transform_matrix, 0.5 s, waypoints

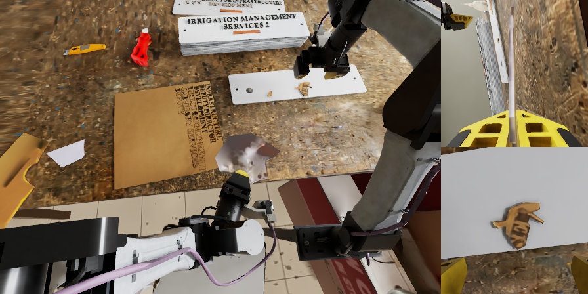R 469 -317 83, 12 0 -99, -3 -100 0, 82. L 171 -69 59, 87 -38 -30, -27 14 -95, 2. Camera 52 3 564, 37 -4 -93, -5 -100 2
right matrix: 0.993 -0.027 0.116 0.469 -0.028 -1.000 0.000 -0.317 0.116 -0.004 -0.993 0.083; gripper: 0.082
left matrix: -0.402 -0.271 0.874 0.171 -0.915 0.140 -0.378 -0.069 -0.020 -0.952 -0.305 0.059; gripper: 0.002

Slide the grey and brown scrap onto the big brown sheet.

right matrix: 0.994 -0.020 0.112 0.468 -0.021 -1.000 0.004 -0.315 0.112 -0.007 -0.994 0.083; gripper: 0.081
left matrix: 0.130 -0.282 0.951 0.223 -0.991 -0.018 0.130 0.041 -0.020 -0.959 -0.282 0.072; gripper: 0.000
